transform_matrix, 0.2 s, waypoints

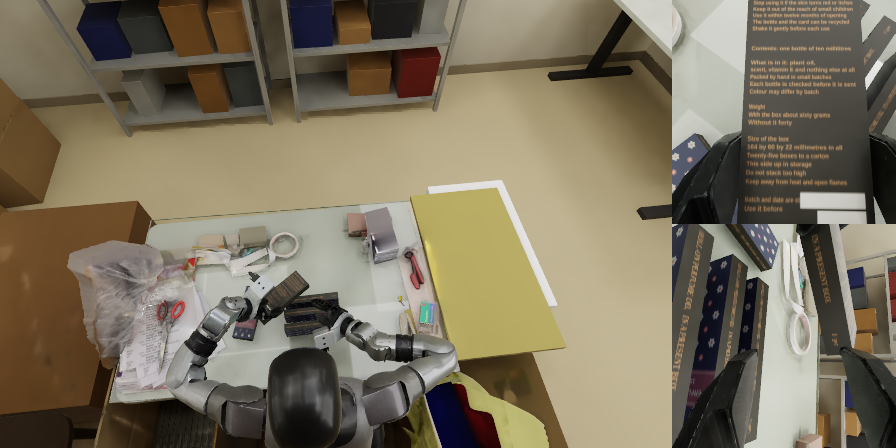R 268 -8 138, 63 68 -39, 47 7 88, 47. L 298 108 136, 34 -56 -76, -81 -58 6, 61. Camera -89 -46 1124, 54 -4 -84, -9 -100 -2
right matrix: -0.622 0.470 0.626 0.268 0.734 0.071 0.675 -0.008 0.272 0.880 -0.389 0.138; gripper: 0.047
left matrix: 0.474 -0.811 0.344 0.298 -0.593 -0.583 -0.556 0.108 0.651 0.059 -0.756 0.136; gripper: 0.061

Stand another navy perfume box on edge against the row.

right matrix: -0.696 0.276 0.663 0.270 0.700 0.060 0.711 -0.005 0.157 0.959 -0.235 0.148; gripper: 0.053
left matrix: 0.371 -0.897 0.241 0.304 -0.669 -0.438 -0.600 0.100 0.644 0.062 -0.763 0.144; gripper: 0.047
